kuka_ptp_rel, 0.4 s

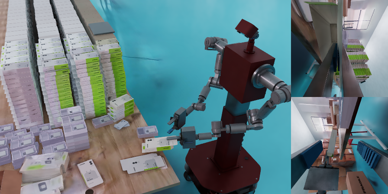R joints 102 -105 59 44 15 25 -110, 457 -75 35, 88 47 -7, -5 -5 -100, 74. L joints -84 -115 111 -77 -32 -5 -31, 538 86 92, 94 -34 -10, 9 -5 99, 2. Torso joints 131. Base. Head 0 54. Camera 1153 1298 1339, -29 -77 -56, -94 35 0

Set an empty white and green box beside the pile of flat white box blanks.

R: PTP_REL {A1 3.14, A2 -1.08, A3 -0.63, A4 -7.03, A5 3.12, A6 5.59, A7 -0.64}
R: GRIP(74.0)
L: PTP_REL {A1 -4.46, A2 0.00, A3 5.86, A4 11.53, A5 -8.80, A6 -14.80, A7 4.24}
L: GRIP(1.7)
